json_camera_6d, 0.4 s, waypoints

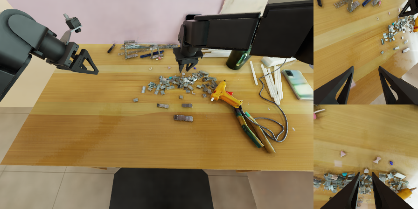R 119 -154 556, 1 50 87, 99 -15 8, 28. L -220 -112 411, 41 28 87, 85 23 -47, 60. Base. Camera 431, 0 -50 -86
{"right": {"position": [0.119, -0.154, 0.556], "rotation": [-0.168, -0.853, 0.494, 0.986, -0.151, 0.075], "gripper": 0.028}, "left": {"position": [-0.220, -0.112, 0.411], "rotation": [0.330, -0.933, 0.142, 0.851, 0.230, -0.472], "gripper": 0.060}, "base": [0.000, 0.000, 0.000]}

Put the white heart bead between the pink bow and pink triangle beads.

{"right": {"position": [0.119, -0.148, 0.562], "rotation": [-0.170, -0.850, 0.499, 0.985, -0.150, 0.080], "gripper": 0.029}, "left": {"position": [-0.220, -0.112, 0.411], "rotation": [0.331, -0.933, 0.141, 0.851, 0.230, -0.472], "gripper": 0.059}, "base": [0.000, 0.000, 0.000]}
